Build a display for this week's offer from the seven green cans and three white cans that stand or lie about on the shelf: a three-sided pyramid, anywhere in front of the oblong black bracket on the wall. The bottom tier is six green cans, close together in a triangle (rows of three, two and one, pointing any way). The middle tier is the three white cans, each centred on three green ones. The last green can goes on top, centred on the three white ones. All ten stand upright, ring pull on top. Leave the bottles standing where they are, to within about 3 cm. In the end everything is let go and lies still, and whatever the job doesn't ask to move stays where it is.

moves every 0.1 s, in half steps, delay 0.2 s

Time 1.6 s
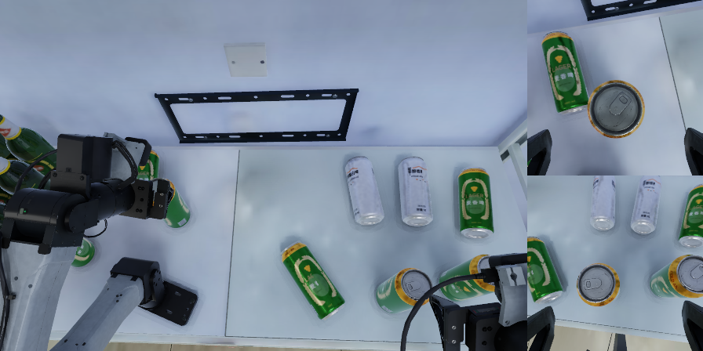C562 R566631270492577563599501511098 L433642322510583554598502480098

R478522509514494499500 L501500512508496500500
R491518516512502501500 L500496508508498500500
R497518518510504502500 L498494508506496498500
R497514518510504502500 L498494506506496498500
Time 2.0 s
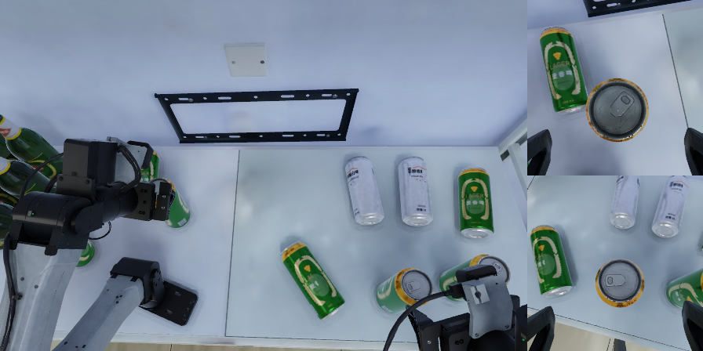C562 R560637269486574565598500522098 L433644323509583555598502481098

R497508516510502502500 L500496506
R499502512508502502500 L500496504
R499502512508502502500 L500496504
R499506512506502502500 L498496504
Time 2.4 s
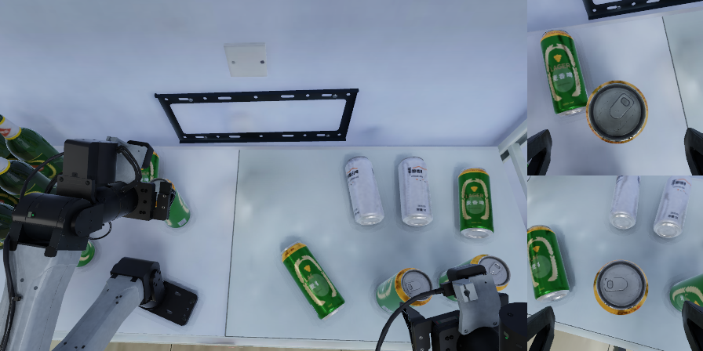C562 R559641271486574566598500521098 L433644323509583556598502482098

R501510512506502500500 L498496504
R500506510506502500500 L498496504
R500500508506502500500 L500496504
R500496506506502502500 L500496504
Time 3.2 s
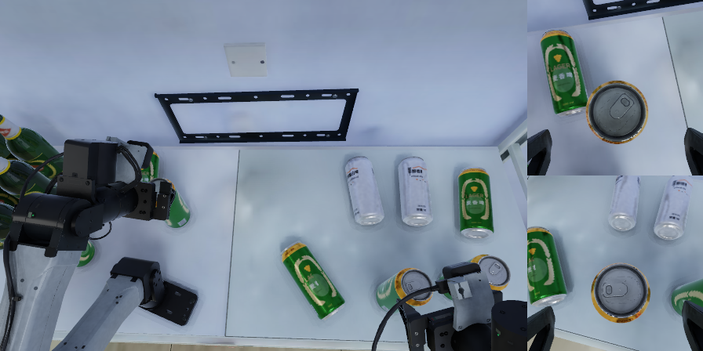C562 R559643272486573567598499521098 L433644323509583556598502482098

R500496504 L500496502
R500496504 L498498502
R500496504 L498498502
R500498502
L500496502
L498496502
L498496502
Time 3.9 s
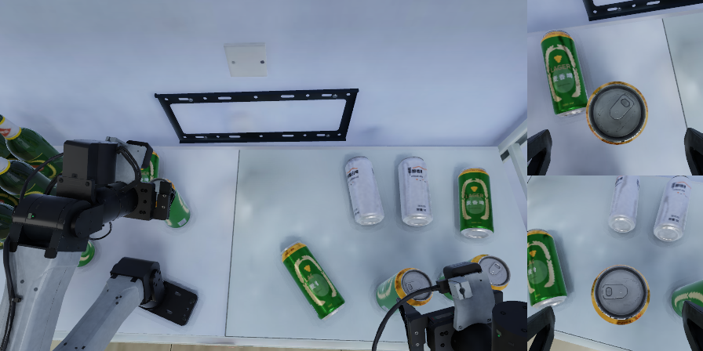C562 R559643272486572568598500521098 L433644323509582556598501482098

L498496502
L500496502
L500496502
L500496502
L498496504
L498496504
L498496502
L500496502
L500496502
L500496502
L498496502
L498496504
L500502510504498500500
L501508518508500500500
L503532526508500500500
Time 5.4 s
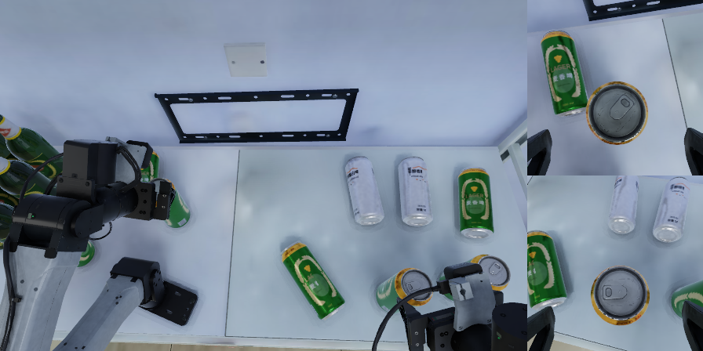C562 R559643272486571569598500520098 L433644323509582556598501482098

L504548532510500500500
L506558532508500500500
L504558534510500498500
L503546530510500498500
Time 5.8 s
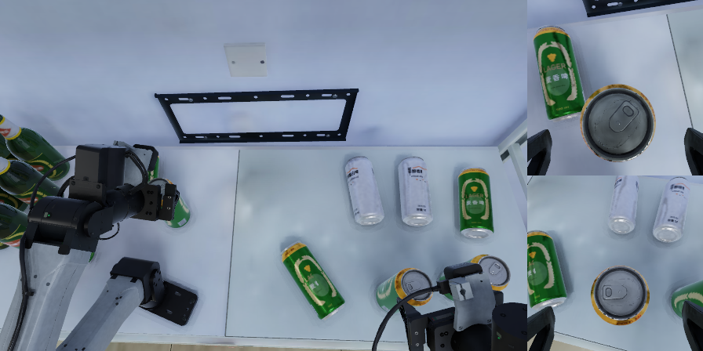C562 R559643272486571569598500520098 L434652325509582556598501482098

L505538526508500500500
L503522520508500500500
L503514516506500500500
L500504510504500500460
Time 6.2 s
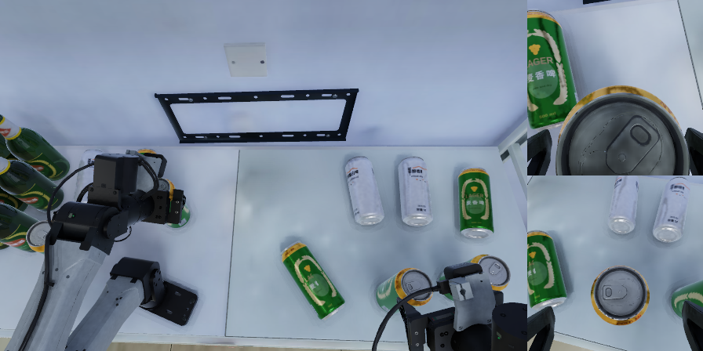C562 R559643272486571569598500520098 L434662328508583556598501483098

L500498508504500500460
L500496506504500500460
L500498506504500500460
L500498506504500500460
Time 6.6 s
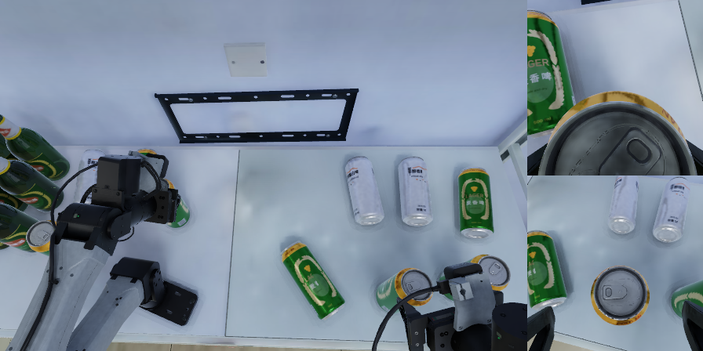C562 R559643272486571569598500520098 L434664328509582556598501483066

L500498506504500500460
L503470524516500497490
L506442544530500497490
L506422542528500497490
L506402540528500497490
L506384540528500495490
L506374536530500495490
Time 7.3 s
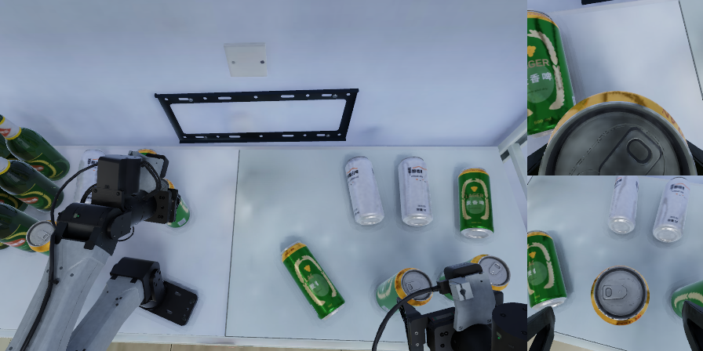C562 R559643272486571569598500520098 L434663329509582556598501483066

L505398530526500497490
L505428524522500497490
L503448520518500497490
L503450520518500497490
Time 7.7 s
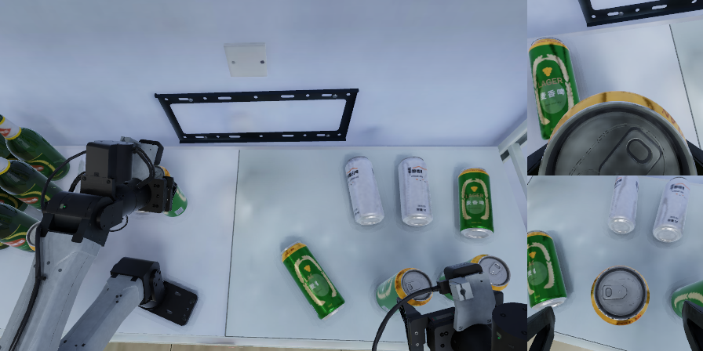C562 R559643272486571569598500520098 L434654331509580559598501483066

L503448524520500497490
L503446526522500497490
L503444528524500497490
L505444528524500495490
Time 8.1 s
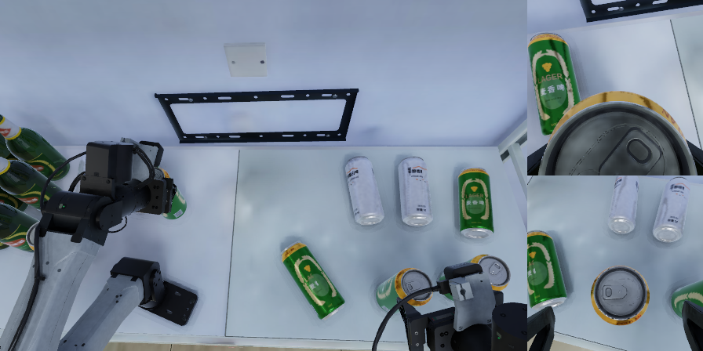C562 R559643272486571569598500520098 L434654330509581557598502483066

L518442533522504495490
L532438538522510495490
L556430545520518493490
L577422554522522491490
L577418556523520489490
L581416558525518489490
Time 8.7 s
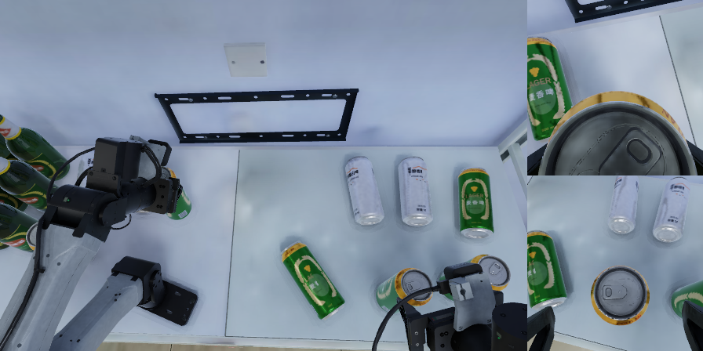C562 R559643272486571569598500520098 L439654330513583554597502475066

L585414562525518487490
L593410566525518487490
L575416560527514485490
L577418560527512485490
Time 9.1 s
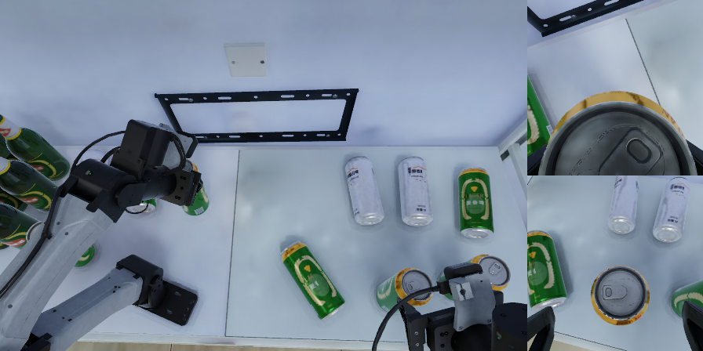C562 R559643272486571569598500520098 L450652334519585548592501461066

L583420558527514483490
L597418563525520485490
L585420558525516481490
L587418558527516481490
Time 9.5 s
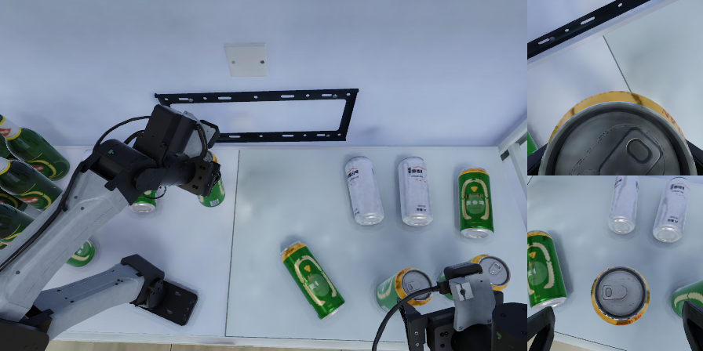C562 R559643272486571569598500520098 L460650338524586546588502452066

L593418556527518481490
L607420557525524481490
L591422554525518481490
L593424554525520479490
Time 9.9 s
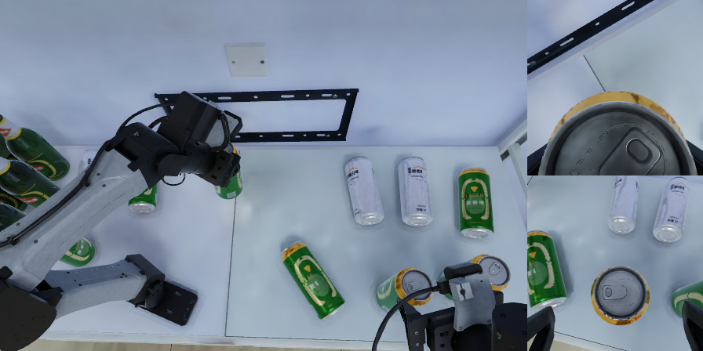C562 R559643272486571569598500520098 L471648342528585544583501445066

L599426549523522481490
L613430553523526481490
L596430547523520479490
L592438544523520479490
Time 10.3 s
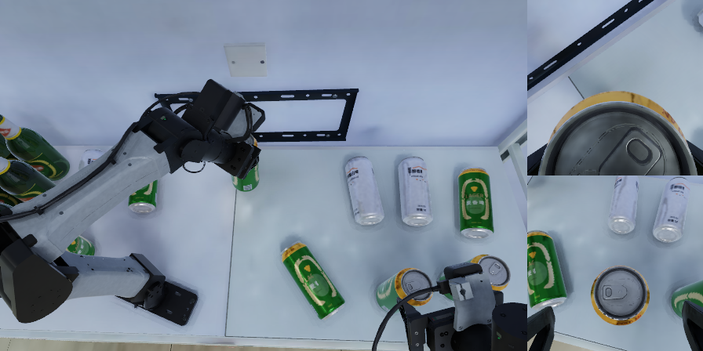C562 R559643272486571569598500520098 L481648346532585541578501437066

L584444540521518479490
L586448542521518481490
L574458538521514479490
L562458533521510479490
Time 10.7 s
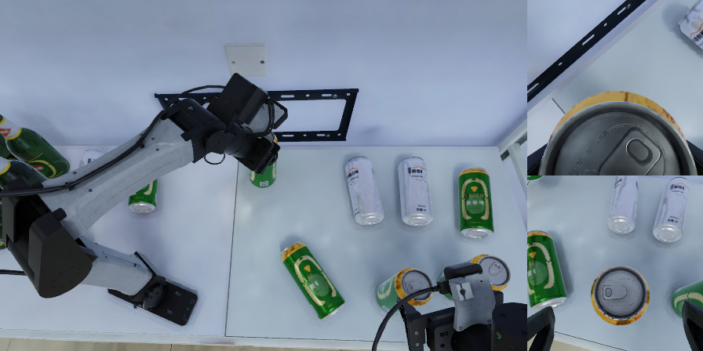C562 R559643272486571569598500520098 L491650348535586538572501431066

L550458530521508479490
L543462528521506479490
L539472524517504481490
L535472522515504483490
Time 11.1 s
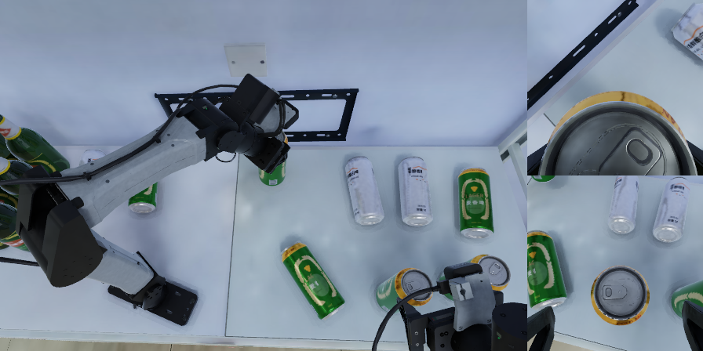C562 R559643272486571569598500520098 L496651350538584538569501428066

L535470522515504483490
L535468522517504483490
L535470522517504483490
L535468522517504483490
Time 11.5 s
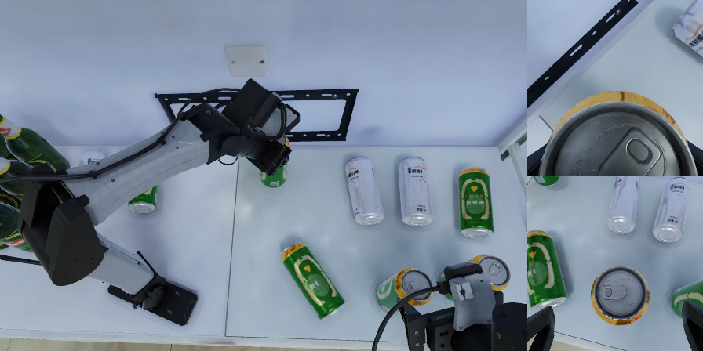C562 R559643272486571569598500520098 L496654350538584538569501428066

L533462524515502483490
L533456524517502483490
L531454525517502483490
L531452525517502481490
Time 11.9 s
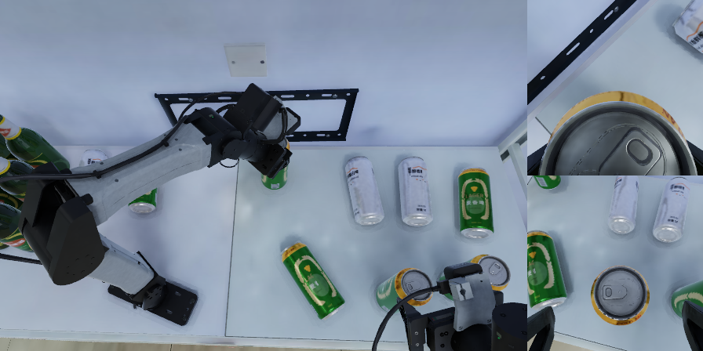C562 R559643272486571569598500520098 L497656350538584538569501427066

L531454525515502481490
L529454523515502483490
L529454523515502483490
L529454525515502483490
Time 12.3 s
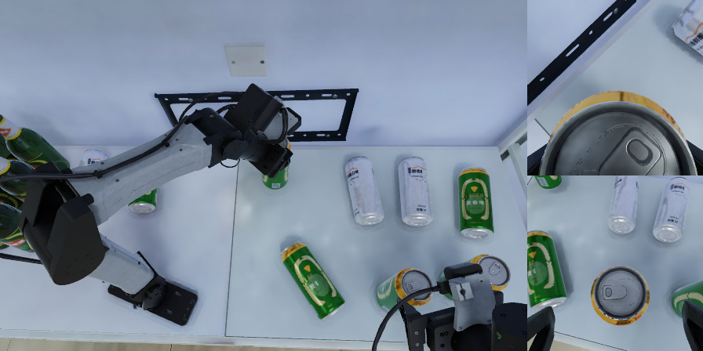C562 R559643272486571569598500520098 L497656350539584538568501427066

L533460526517502481490
L540464532521502479490
L542476532521502477490
L542480530521504477490
L541480526519504479490
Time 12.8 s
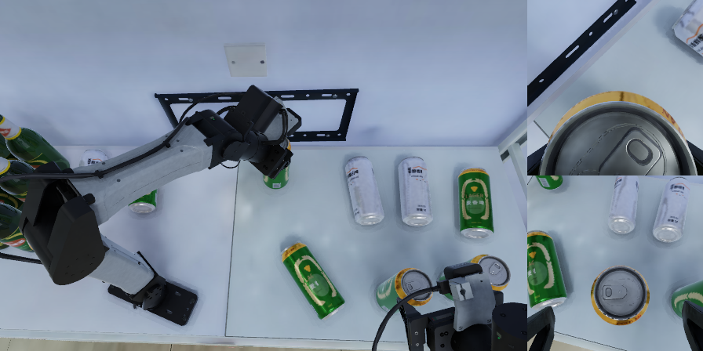C562 R559643272486571569598500520098 L497658350539583539568501427066

L541474526519504479490
L541466528519504479490
L539462528519504479490
L537464526519502481490
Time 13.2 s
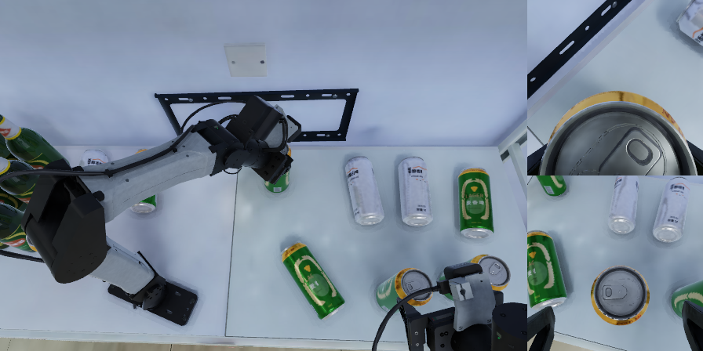C562 R559643272486571569598500520098 L498663350540583539568501427066

L535470524517502481490
L523488513510502490490
L510508504502502498490
L508508502500502498533
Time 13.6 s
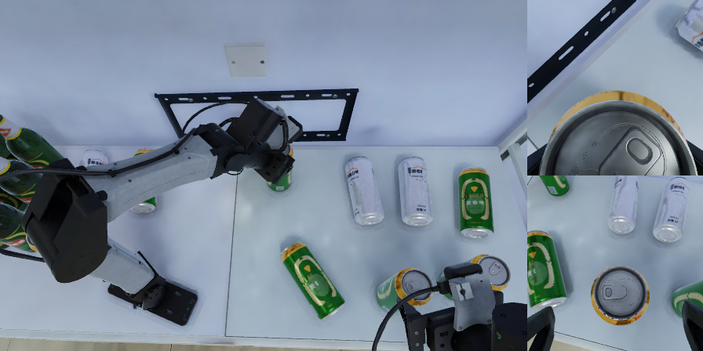C562 R559643272486571569598500520098 L499663351542581541568502427066

L508508502500502498533
L508508502500502498528
L506506500
L506508498
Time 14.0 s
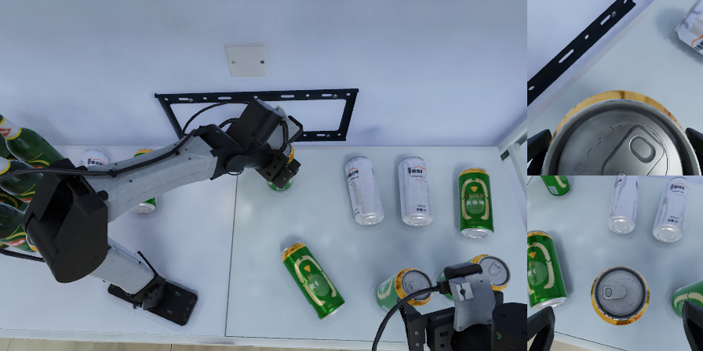C562 R559643272486571569598500520098 L499663351543580542568502427097

L504508498
L504508498
L500496494
L498486490
L487456483
L479424475498502502500
L462390468498498502500
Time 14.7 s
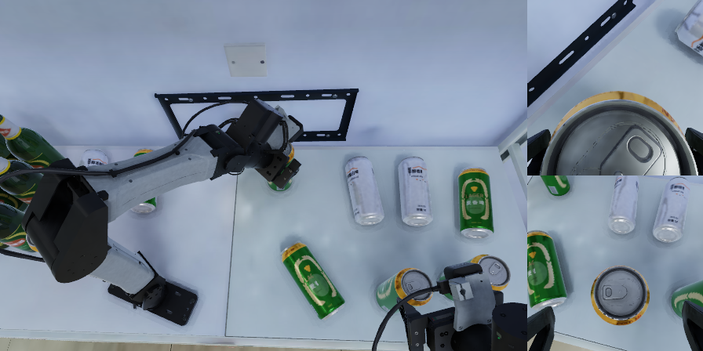C562 R559643272486571569598500520098 L499663351543580541568502427098

L450372464496494500500
L430402457492486502500
L416438454484480505500
L404466455480476509500
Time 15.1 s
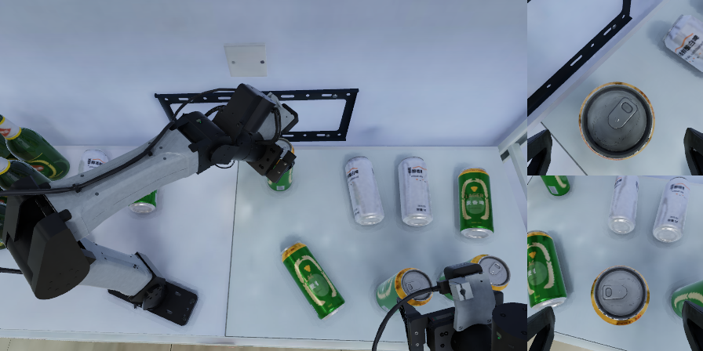C562 R559643272486571569598500520098 L496648347544579543568501427098

L424480468482478507500
L424478470486476505500
L420476470488474503500
L406472469488470501500
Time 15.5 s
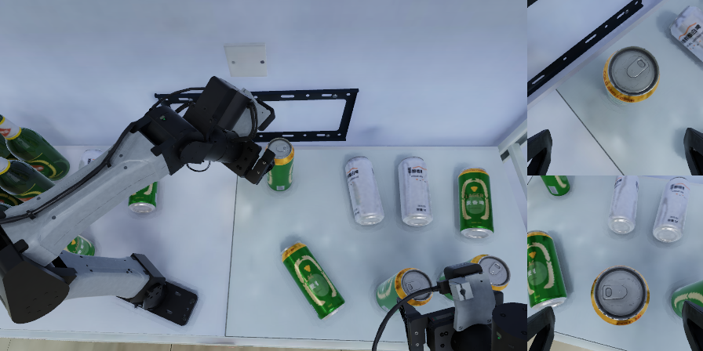C562 R559643272486571569598500520098 L484642342538583541575498434098

L425478474490476500500
L422488470488474503500
L420496468486472503500
L406496465484468503500
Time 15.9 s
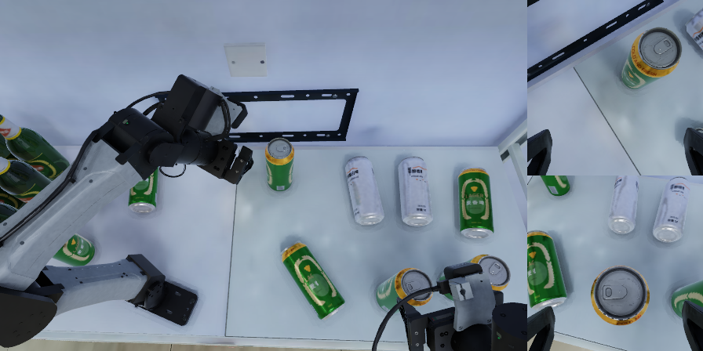C562 R559643272486571569598500520098 L473638339534584543583495444098

L424498468486474503500
L426502464486476503500
L424506460484474503500
L410504456482468503500
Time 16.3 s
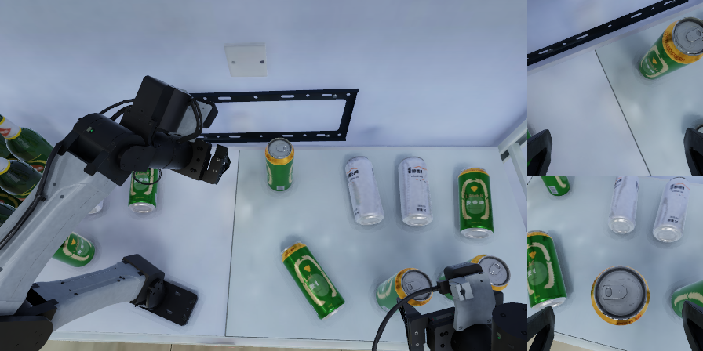C562 R559643272486571569598500520098 L462635336528585545590493457098

L408502452484466503500
L409504450482466503500
L416504452484468503500
L417504450484468503500
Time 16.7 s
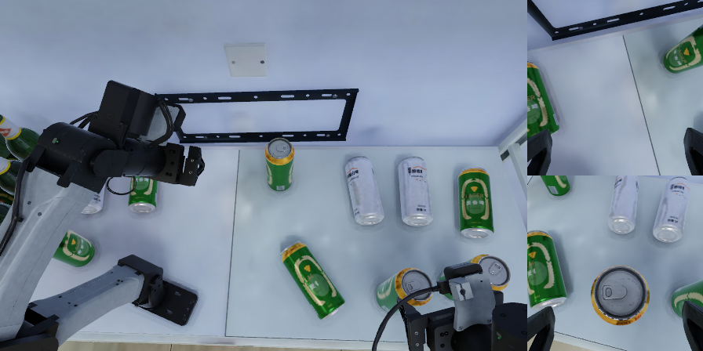C562 R559643272486571569598500520098 L448634333518587546596493475098

L419502448484468503500
L430500451486474501500
L432498451488474501500
L432494451488474503500
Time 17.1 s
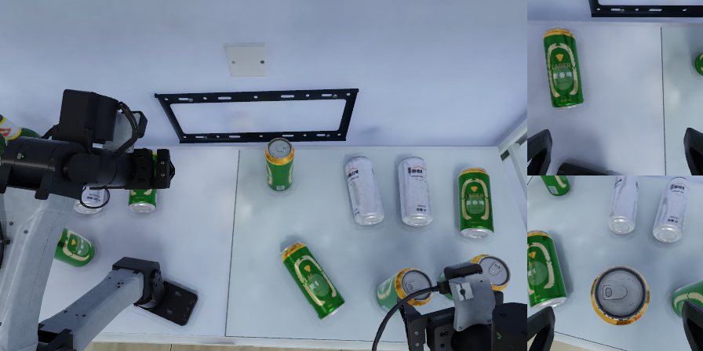C562 R559643272486571569598500520098 L433635328507589545600493497098

L444490457492478502500
L444488457492478502500
L440488455494476502500
L450490460494480502500
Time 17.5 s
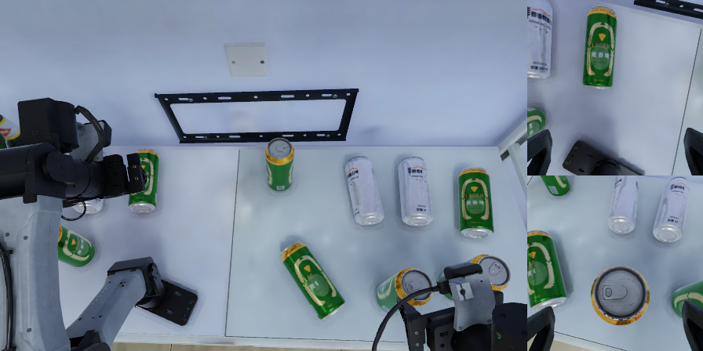C562 R559643272486571569598500520098 L421635323497591541598495518098

L450490460496480502500
L450490460496478502500
L454488464496478502500
L454488466498480502500
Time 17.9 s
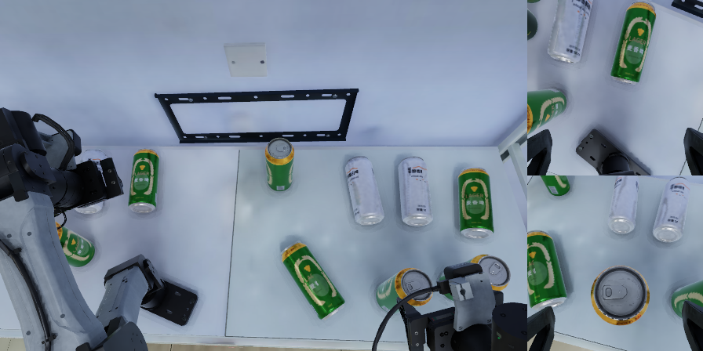C562 R559643272486571569598500520098 L410634318488592538593498536098

L448488464500478502500
L450490468500478502500
L447492473500480502500
L443494475502480502500
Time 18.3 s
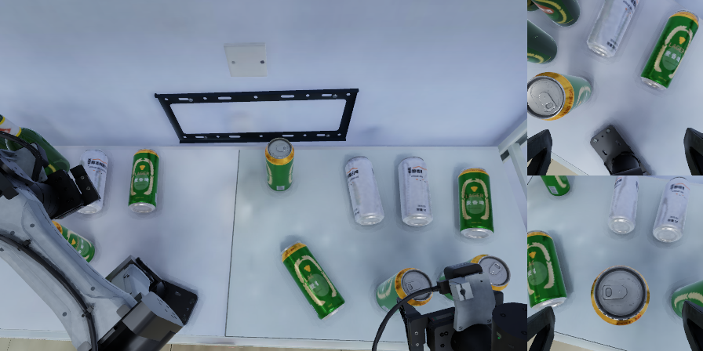C562 R559643272486571569598500520098 L399634311478592534584500554098

L439492475504478504500
L437498479504480506500
L443502485506484506500
L447506487506486506500
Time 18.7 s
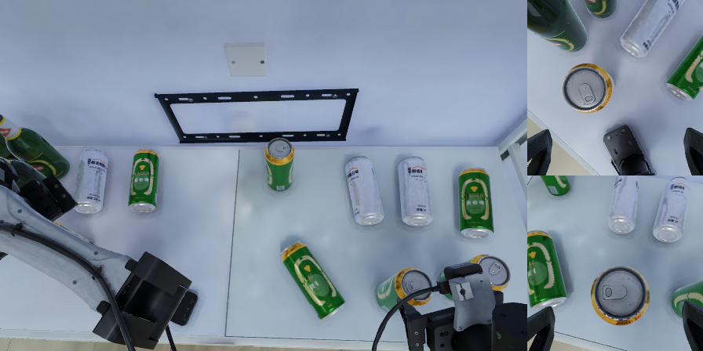C562 R559643272486571569598500520098 L390635305473592528574501567098

L462520496504492502500
L476526503
L486526509504500500500
L488522507
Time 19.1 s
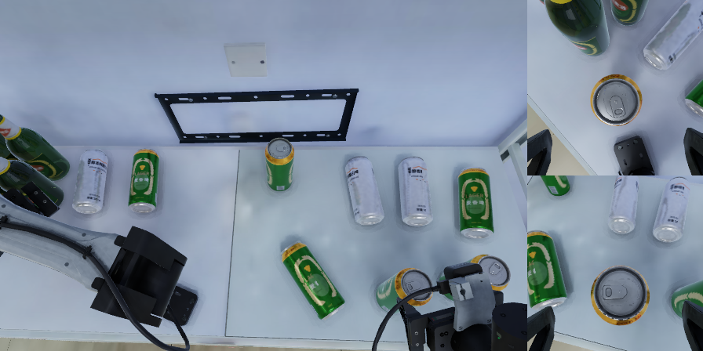C562 R559643272486571569598500520098 L382637303469592526567502574098

L490516506
L494508504
L496508506
L498512506
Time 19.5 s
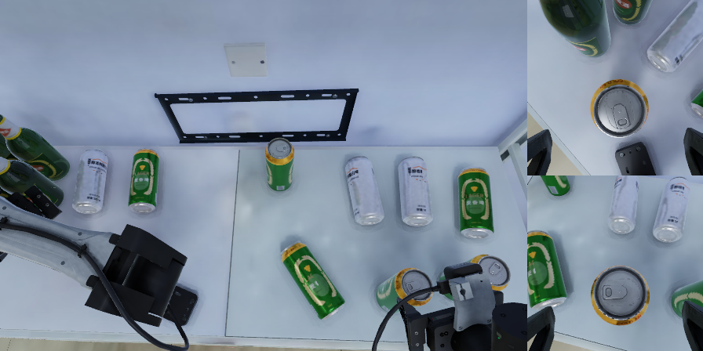C562 R559643272486571569598500520098 L380641303469592525567502574098

L500516506
L502512506
L502504506
L502498506
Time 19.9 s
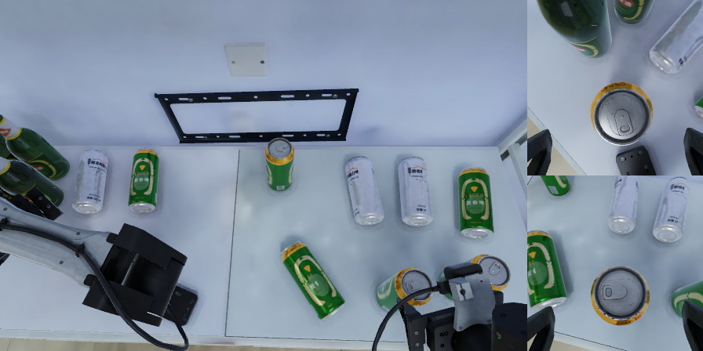C562 R559643272486571569598500520098 L379644303469592525567502574098

L504496506
L506498504
L506498504
L506498504
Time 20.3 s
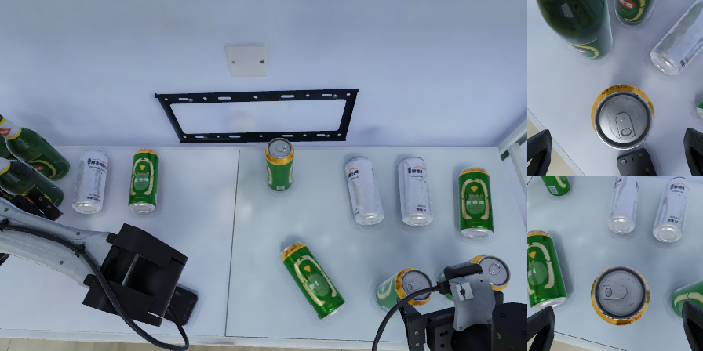C562 R559643272486571569598500520098 L378644304468591526567502574098

L506498504
L506498504
L506498504
L506498504
L506498504
L506498504
L506498502
L506500502
L504500500
L504500500
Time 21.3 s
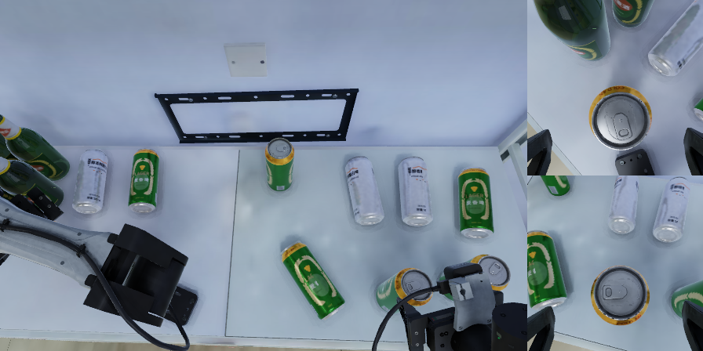C562 R559643272486571569598500520098 L379644304468591527567502574098

L504500500
L504500500
L504500500
L504500500
L504500500
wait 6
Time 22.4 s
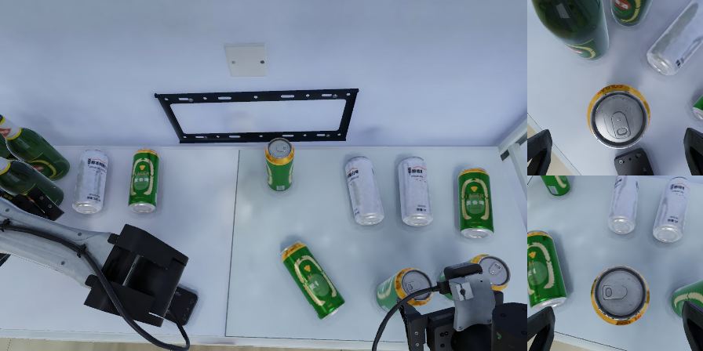C562 R559643272486571569598500520098 L379644304469591527567501574098

hold
R498504508502500500500
R497510516504500500500
R495532526506500500500
R496552536506500500500
R498564536
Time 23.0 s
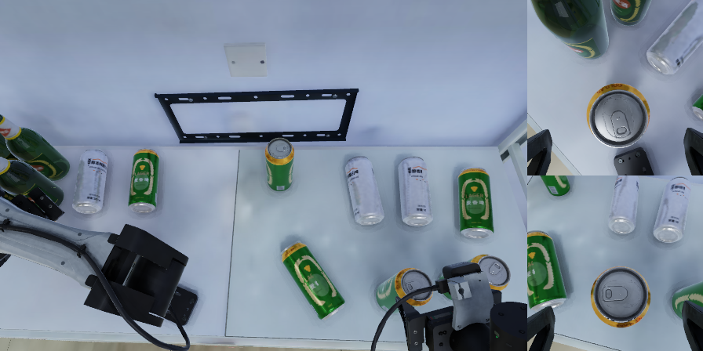C562 R559644273486571569598500520098 L379644304469591527567501574098

R496560538508500502500
R496548534508500502500
R497540530506500502500
R499528524504500500500
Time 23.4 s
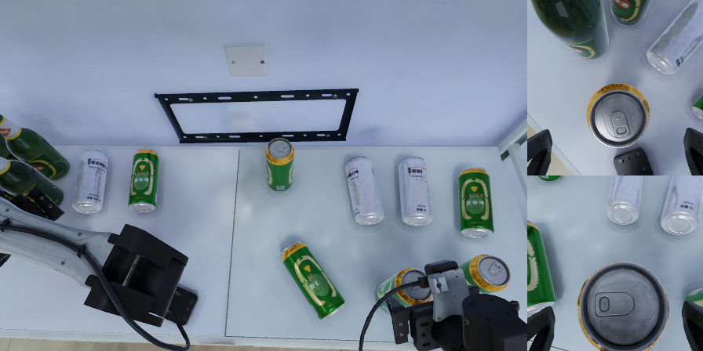C562 R558657276486572568598499520098 L379644304469591527567501574098

R499522516
R499510512502500500460
R500502508502500500460
R502498508502500500460
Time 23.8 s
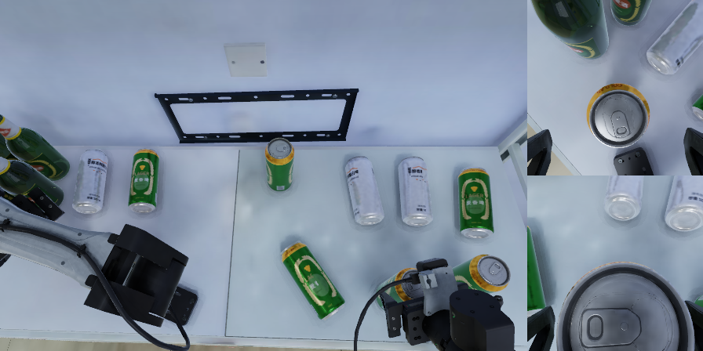C562 R558663278487572568598499520089 L379644304469591527567501574098

R500498506502500500460
R498498506502498500460
R498498506502498500460
R495462524518500503490
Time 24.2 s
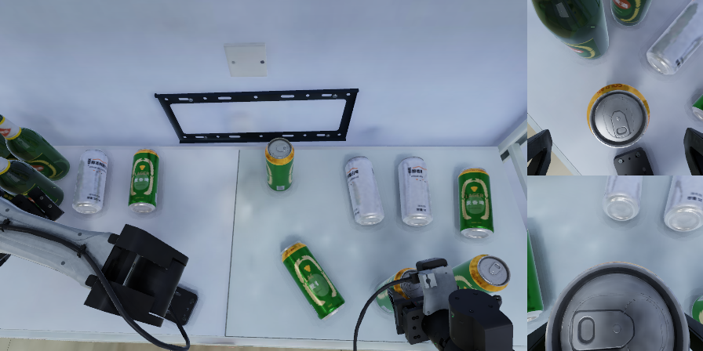C562 R558663279487572568598499520066 L379644304469591527567501574098

R490426543532498506490
R492406542532500506490
R492386540532500506490
R494368538532500506490
R494360538532500506490
R494384532530498507490
R495412528526500507490
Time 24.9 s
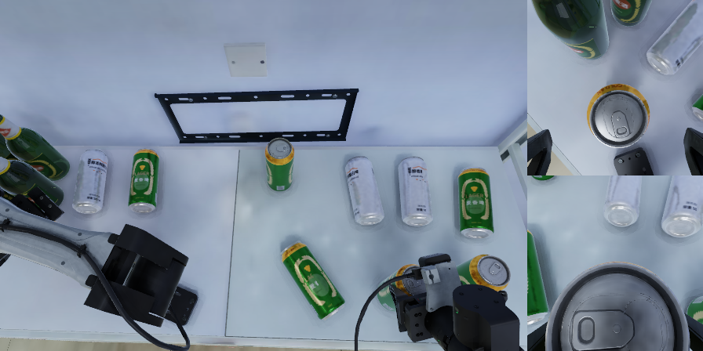C562 R558657280487572568598499520066 L379644304469591527567501574098

R495434524524500505490
R495440524522498505490
R495434528524500505490
R493432530526500507490
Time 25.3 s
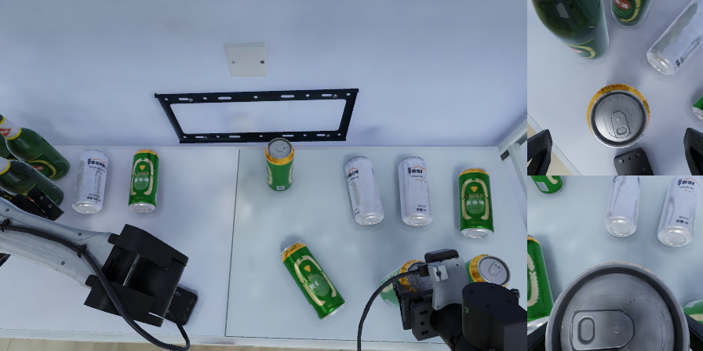C562 R558653280487571569598499520066 L379644304469591527567501574098

R494430532528498507490
R494428532528500507490
R494428532530498507490
R484424541528500507490
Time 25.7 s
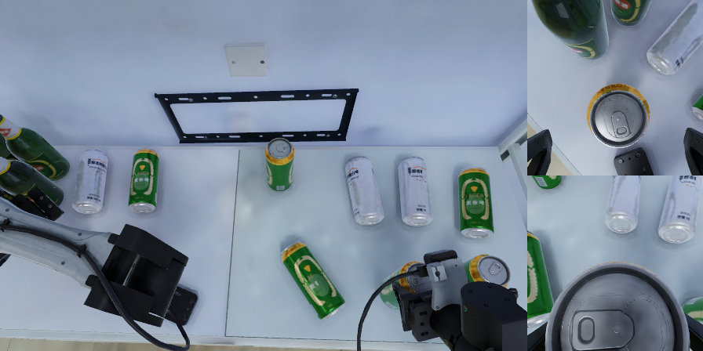C562 R558653280487572568598499520066 L379644304469591527567501574098

R476420549526502507490
R455410566522504507490
R440400583520510507490
R446400583522514509490
R448400585525520511490
R448400585527524511490
